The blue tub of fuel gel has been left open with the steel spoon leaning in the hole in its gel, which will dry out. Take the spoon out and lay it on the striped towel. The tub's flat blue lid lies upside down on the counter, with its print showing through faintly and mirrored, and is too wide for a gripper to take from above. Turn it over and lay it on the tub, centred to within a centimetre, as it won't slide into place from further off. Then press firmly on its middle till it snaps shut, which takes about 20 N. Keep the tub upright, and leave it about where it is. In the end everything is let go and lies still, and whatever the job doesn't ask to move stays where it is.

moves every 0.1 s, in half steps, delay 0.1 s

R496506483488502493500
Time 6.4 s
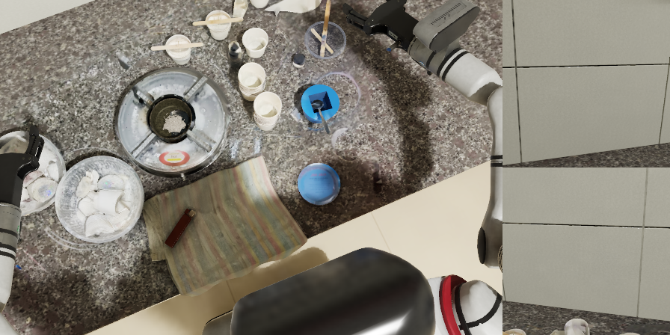C575 R549690381442528576579498561064e597677266 L397690315487527595599497515063e451679206

R494512469473506486500
R493516451461506474493
R491520440453508469493
R490518437452508464492
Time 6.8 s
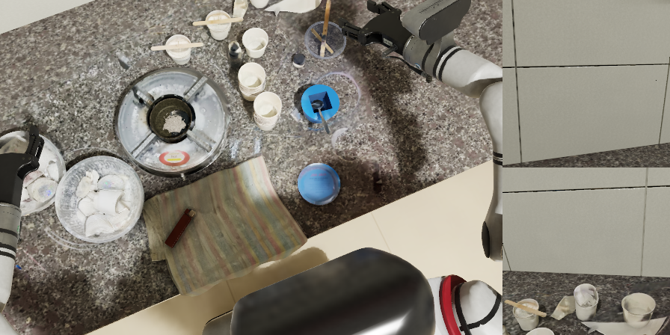C575 R547694371451556567583506556058e597674274 L397690315487527595599497515063e451679206

R491518435450508465495
R490512437449506467493
R490512437449508467495
R488510436448508469493
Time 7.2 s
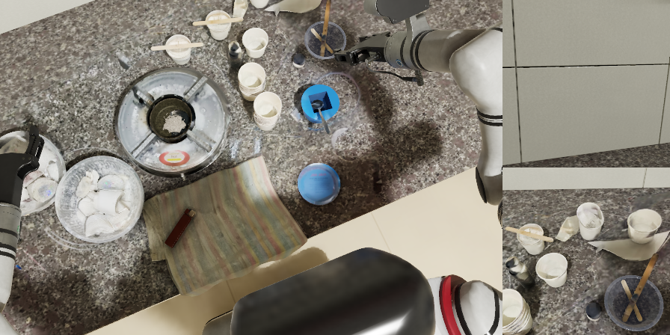C575 R545699356472587540588507547050e590662293 L397690315487527595599497515063e451679206

R485510433447508471495e437418575
R485510433447508471493e435416559
R486510435447508471495
R486508442453508473494
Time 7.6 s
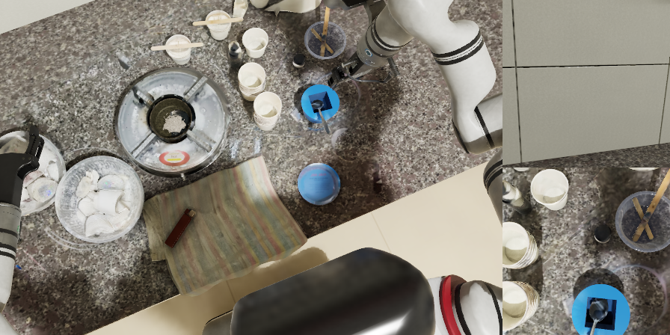C575 R543703342495600502593504538042e576647306 L397690315487527595599497515063e451679206

R484506447459506478500
R488502462470504483500
R491500476480504487500
R493500491492502494500
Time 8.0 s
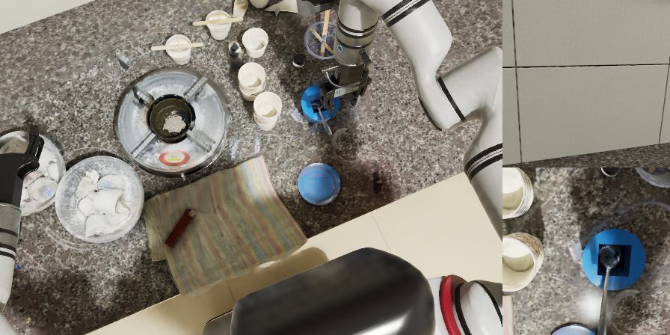C575 R541705332508597477594500533039e564636309 L397690315487527595599497515063e451679206

R496496500e501490503
hold
hold
hold
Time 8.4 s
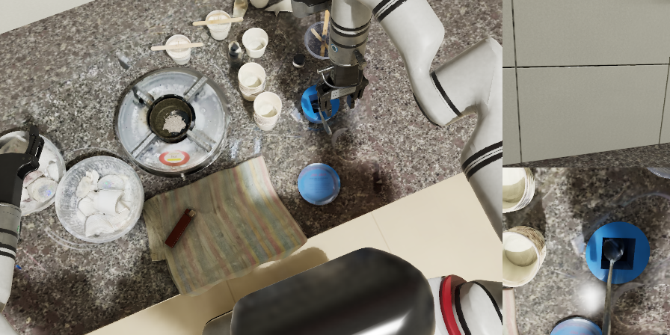C575 R540704332508597477594500534039e562633309 L397690315487527595599497515063e451679206

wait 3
R492526494498514499495
R483546488498526499495
R488538486497516501500
R490532489497510501500
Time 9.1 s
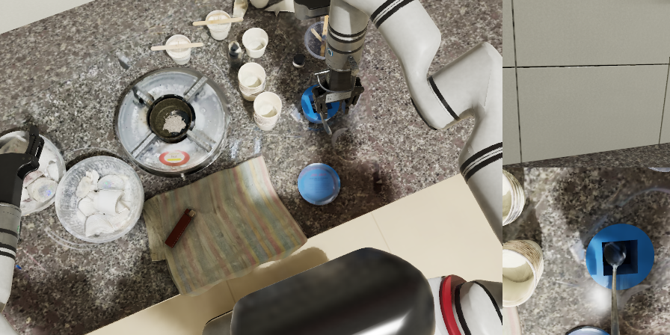C575 R538710331506597476598500522034e561636308 L397690315487527595599497515063e451679206

R489532491498512499500
R490532487498512499500
R491526490497510501500
R496516494
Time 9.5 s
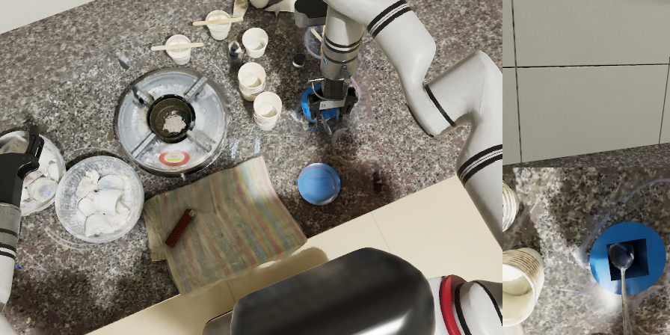C575 R536716330503597475599500513034e562639308 L397690315487527595599497515063e451679206

R498512495
R499514493
R499518491
R501518494
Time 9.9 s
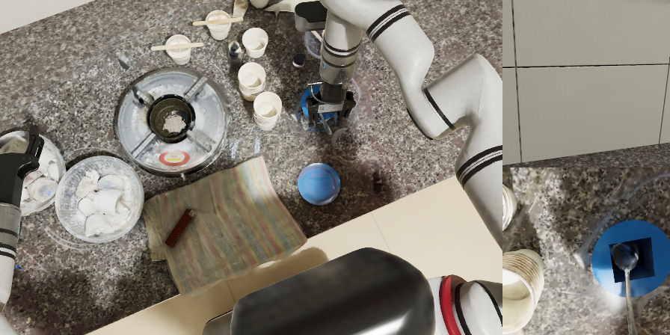C575 R536718329503597474599501513034e562640307 L397690315487527595599497515063e451679206

R501516494
R501514494
R500508496501500498466
R499504497501500498466
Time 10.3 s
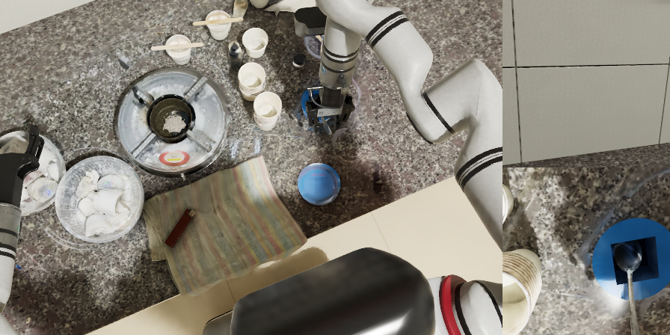C575 R536721329503597475599500512020e562642307 L397690315487527595599497515063e451679206

R499502497498500499480
R500502496498500499492
R500502496500500500492
R499502497500500500492
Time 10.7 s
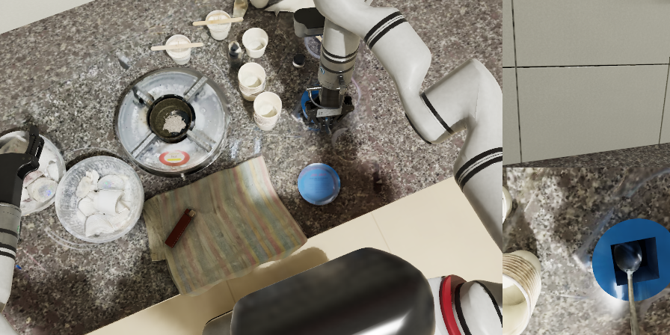C575 R536721329503597475599500512009e562642307 L397690315487527595599497515063e451679206

R499502497
hold
hold
hold
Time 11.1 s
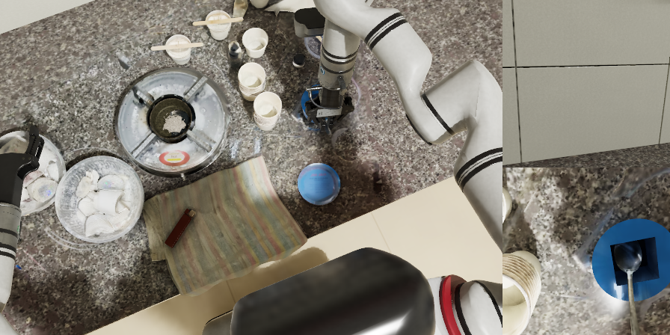C575 R536721329503597475599500512009e563643306 L397690315487527595599497515063e451679206

hold
R502472486
R503444473
R497440462502500501492
R490446458506504501492
R472478453512506498492
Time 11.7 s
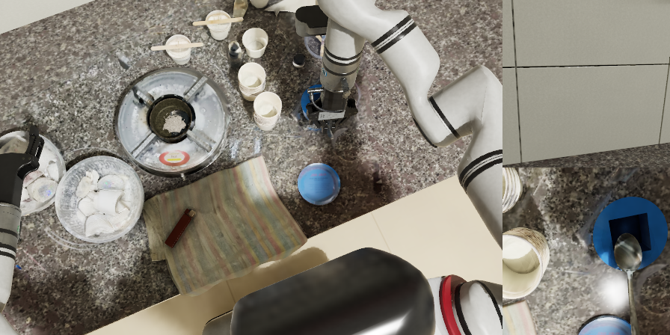C575 R535709322503597477600500510009e565646305 L397690315487527595599497515063e451679206

R458508451516510498492e500538480
R452520449518510499492e498534480
R452518451517508501492
R450518450517508501492
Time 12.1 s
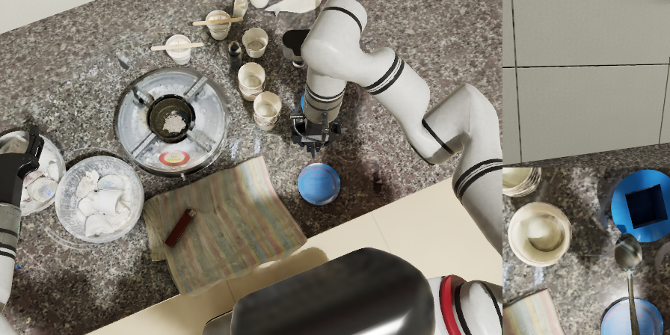C575 R525711312502599490600498501009e563653301 L397690315487527595599497515063e451679206

R451518453518510499492
R451518453518510499492e473512482
R449516452518508499492e471502485
R448514454518506499492
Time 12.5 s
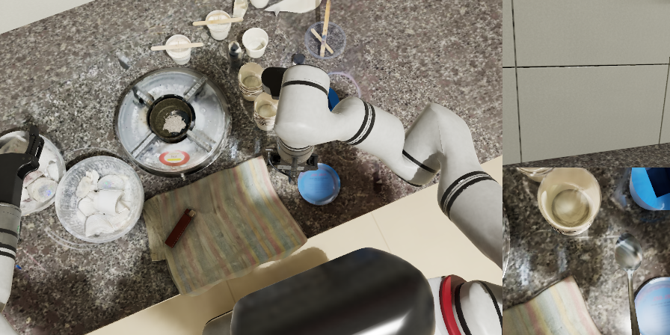C575 R516715302504600503600497491009e556658295 L397690315487527595599497515063e451679206

R446514453520508500492
R445514450520510500492
R447514451519508502492e449490476
R448520454520508500492e451482477
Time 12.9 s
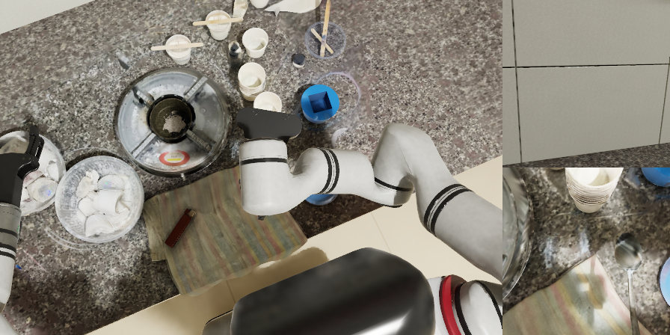C575 R505719293505598517598498481009e546658288 L397690315487527595599497515063e451679206

R449522456518508499492
R450520454518508499492
R467532471511504500492
R483538488
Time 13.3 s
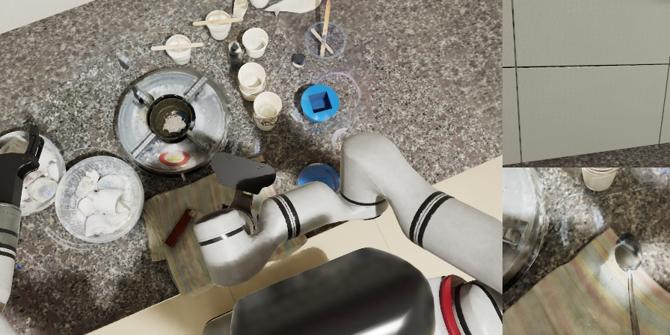C575 R496725285507596528597500476009e537653284 L397690315487527595599497515063e451679206

R495538496503502499492
R495530496e490484502
R494522498
R497512503
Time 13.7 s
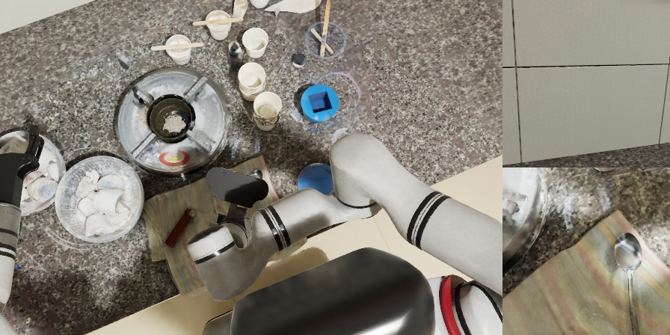C575 R495731284508596528597500475009e535651284 L397690315487527595599497515063e451679206

R499510502
R498514499e492478509
R501516498e491474511
R498510506
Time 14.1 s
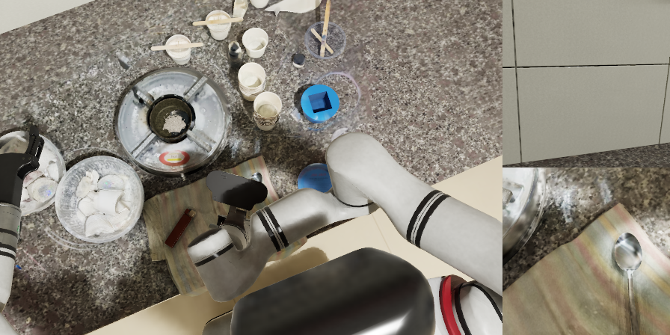C575 R495734283508595529597500475009e534649285 L397690315487527595599497515063e451679206

R498512504
R499512502
R501508498e494486504
R501504498e494484504
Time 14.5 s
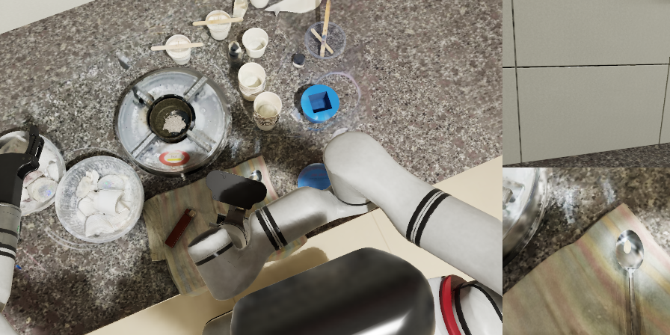C575 R495737284508595529597500475009e534648285 L397690315487527595599497515063e451679206

hold
hold
hold
R500498500502500501518
R500498500502500501518
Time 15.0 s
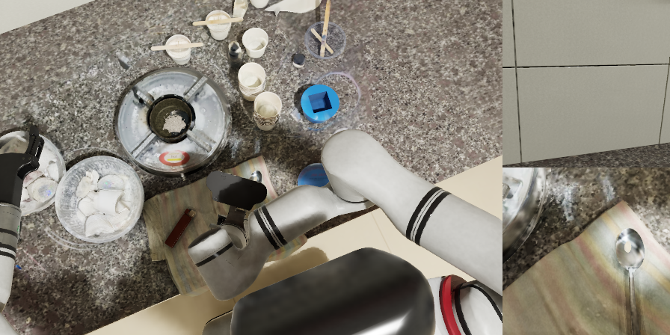C575 R495737284508595529597500474011e533647285 L397690315487527595599497515063e451679206

R500498500500500500514
hold
hold
hold
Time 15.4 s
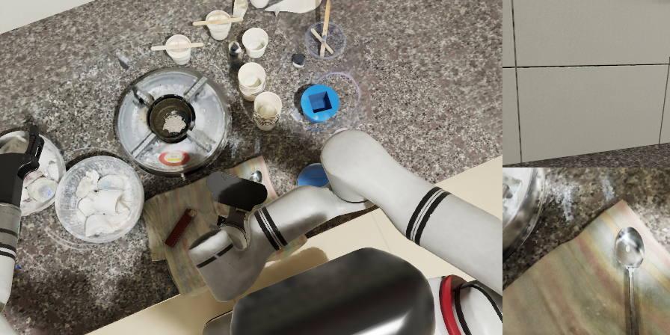C575 R495736283508595529597500474025e534646286 L397690315487527595599497515063e451679206

hold
R500478504
R502458505
R522442514498504506500
R544432519493510512500e553462573
R582462533486520522486e614486595
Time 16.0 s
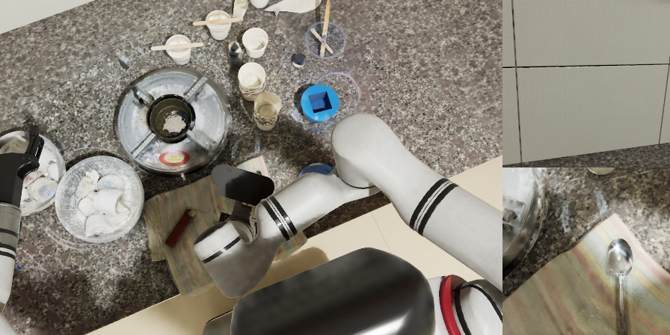C575 R499725284504597525596504471025e542644294 L397690315487527595599497515063e451679206

R606494541483526530486
R610508539482528527487
R595506532483526523494
R570506524488520519491
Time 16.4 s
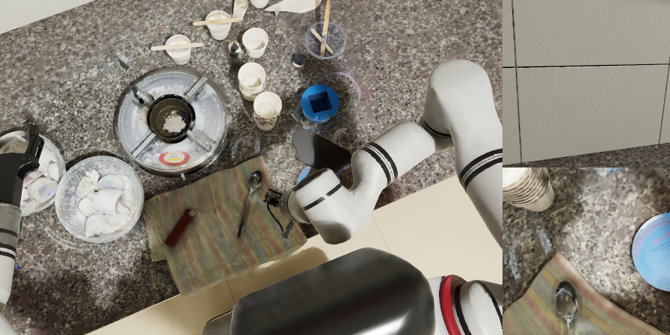C575 R519724290487598513587517455005e570644306 L397690315487527595599497515063e451679206

R552504520492516514495e611512489
R525502508495508507500e557510490
R510502502
hold
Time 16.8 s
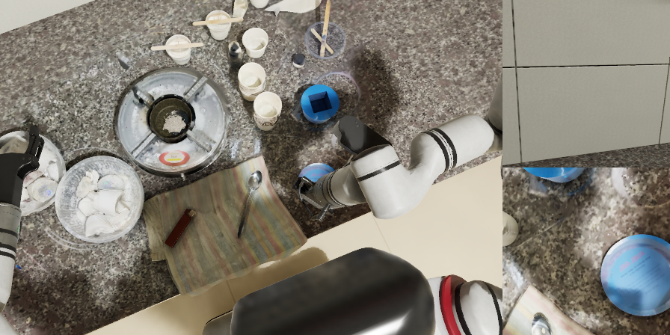C575 R525725293483598511583520448000e588646306 L397690315487527595599497515063e451679206

hold
hold
R494510524506500511500
R488520547513500521500
R490534574518502529500
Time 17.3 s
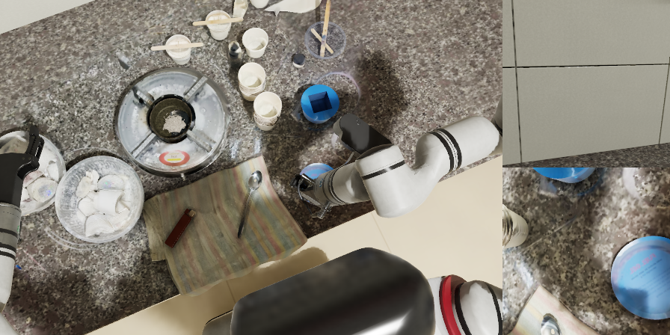C575 R523727298475596515582529450000e594647303 L397690315487527595599497515063e451679206

R482540592523502538500
R493548577519504528500
R497552547512502518500e544542443
R498538514504500511500e523536458
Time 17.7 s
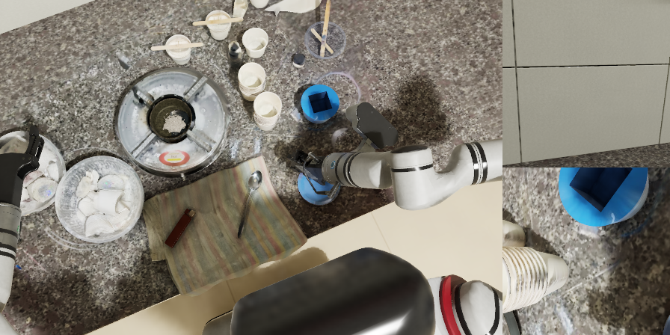C575 R520736314456585528573552456000e608652294 L397690315487527595599497515063e451679206

R503528493
R507512488
R515508485
R535502474
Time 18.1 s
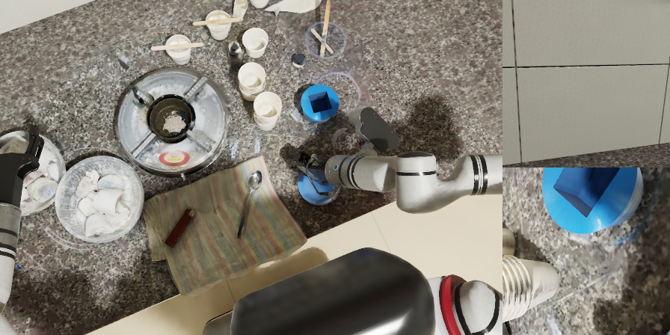C575 R522739313455585528572553455000e613656287 L397690315487527595599497515063e451679206

R555502463
R571504457e564494432
R574502456e566490417
R568504459
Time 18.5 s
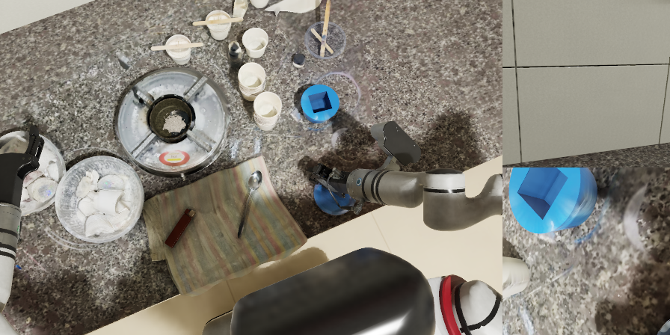C575 R534739304454585528572553456000e622654278 L397690315487527595599497515063e451679206

R556502465
R536502476
R522502485e515500461
R507490494e506506470
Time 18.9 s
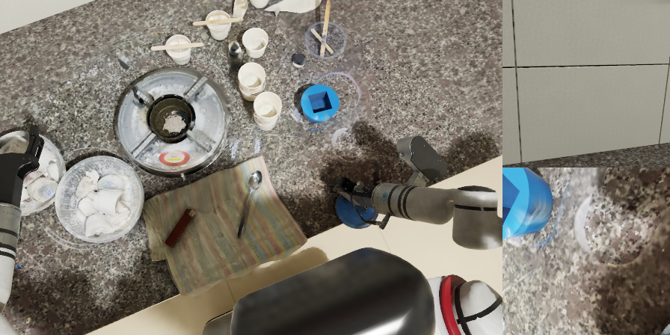C575 R543739300455585528573553457000e630651269 L397690315487527595599497515063e451679206

R496482494
R499466491505504509514
R513458486511506516507
R537470470516510522507
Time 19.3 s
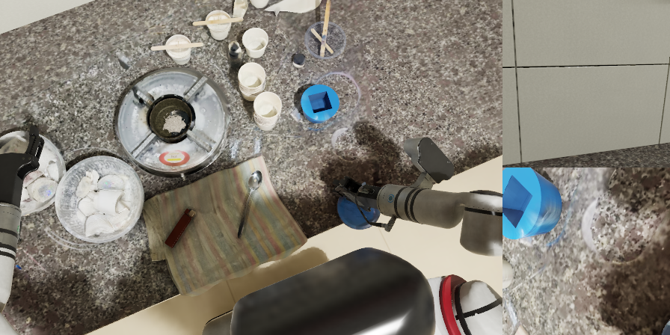C575 R543733299451581532568559456008e632648256 L397690315487527595599497515063e451679206

R551478459522514529500e516450302
R562486446521516531509e491446313
R556480450519520537507
R552480455522522536513
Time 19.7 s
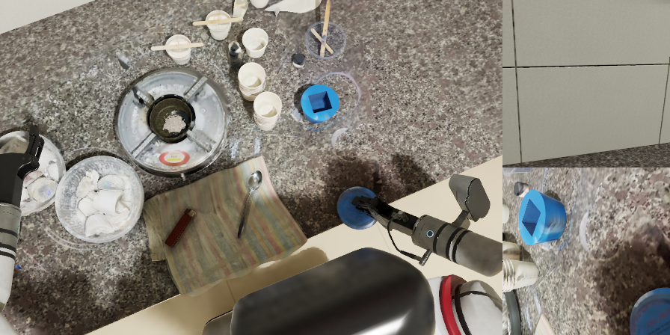C575 R555729290438561550549579463015e633641227 L397690315487527595599497515063e451679206

R546484454525520533510
R536494457524524530521
R528502460523528527516e450560470
R511516474520522524521e454578500
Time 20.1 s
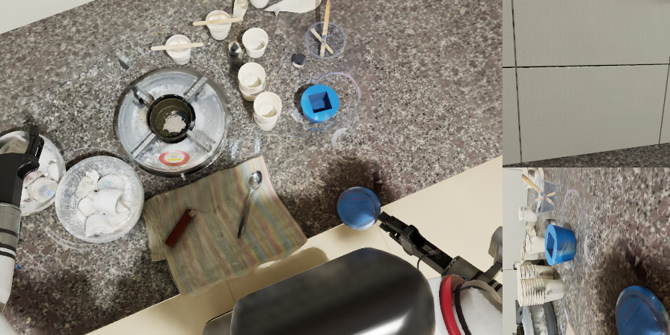C575 R564729280438538569527592473038e625646215 L397690315487527595599497515063e451679206

R503524497519516521514
R491518507515508515512
R483514508509502510506
R488506508505500504500e491528527
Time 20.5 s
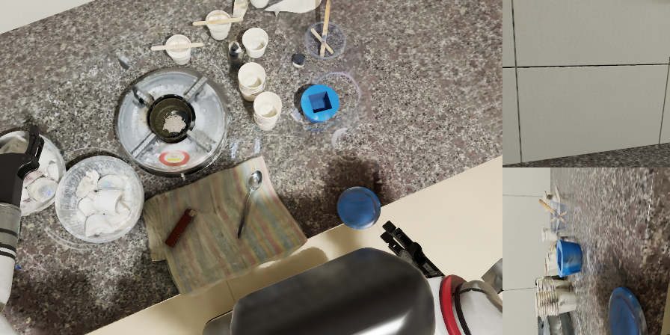C575 R565734279440526576516597480055e617658217 L397690315487527595599497515063e451679206

R491500505e501510518
hold
hold
hold
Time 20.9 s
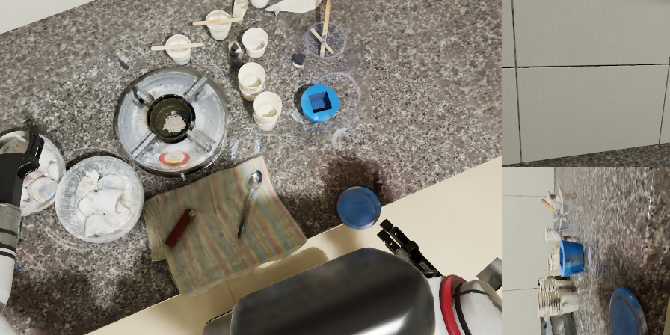C575 R564734280440525576516597481056e617661220 L397690315487527595599497515063e451679206

hold
R492498509
R486500518
R487500520
R491500516
R492500514e508504517
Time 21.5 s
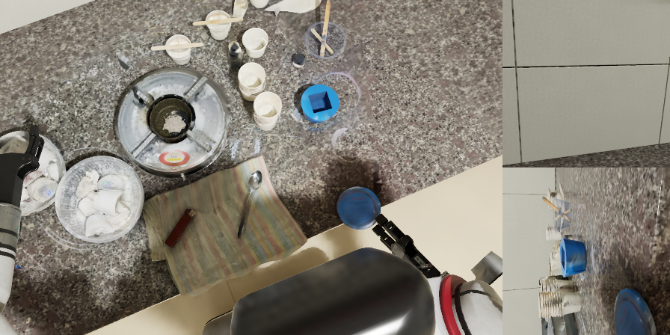C575 R562734283440524576515597481056e617661221 L397690315487527595599497515063e451679206

R493500512e507504518
R492500514
R491502511
R492500509
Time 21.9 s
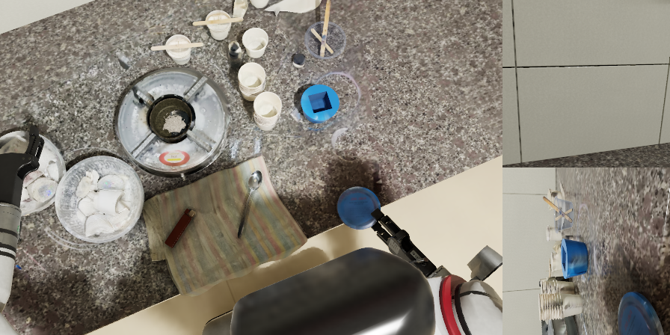C575 R560734286440525576515597481056e618661222 L397690315487527595599497515063e451679206

R497500507499502502460
R500500504500500500460
R499500502500500500460
R500500500500500500477
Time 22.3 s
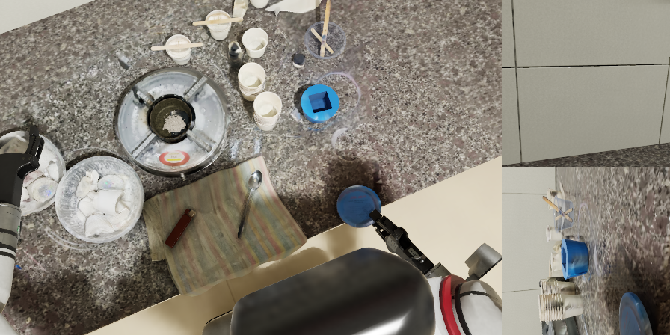C575 R560734287440525576515597481009e618661223 L397690315487527595599497515063e451679206

R500500500500500500492
hold
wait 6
R497484501
R497468503
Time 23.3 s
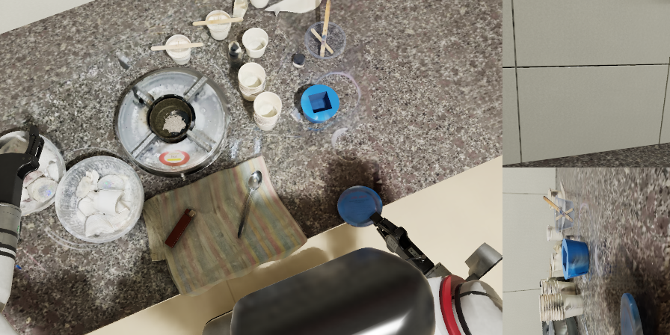C575 R559733287440525576515597480005e619660222 L397690315487527595599497515063e451679206

R498452514521492481496
R496444524539484460496
R492454529551476448496
R492472529559472438496
